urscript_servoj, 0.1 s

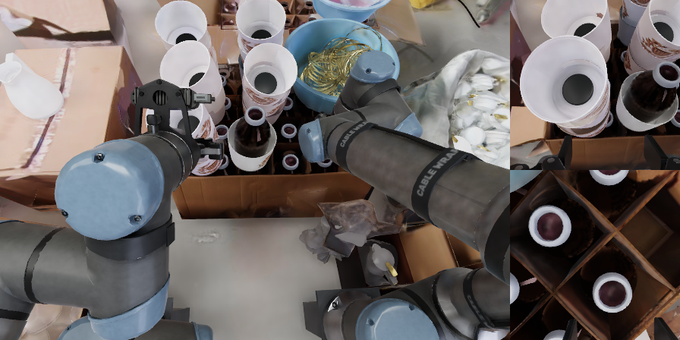R joints -74 -98 -125 -47 90 60, 468 -265 461, 0 0 -100, -70 -71 0, 70. L joints -99 -51 -136 -44 94 -4, 346 92 703, 62 -3 -79, -5 -100 0, 69. Camera 75 -9 1151, 42 -4 -90, -4 -100 2
servoj([-1.2949, -1.7104, -2.1766, -0.8240, 1.5742, 1.0493]) # right
rq_move(52) # right
servoj([-1.7195, -0.8988, -2.3822, -0.7722, 1.6339, -0.0784]) # left
rq_move(53) # left

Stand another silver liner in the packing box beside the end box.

servoj([-1.3047, -1.7377, -2.1901, -0.7833, 1.5713, 1.0397]) # right
rq_move(51) # right
servoj([-1.7226, -0.8976, -2.3778, -0.7745, 1.6384, -0.0812]) # left
rq_move(50) # left
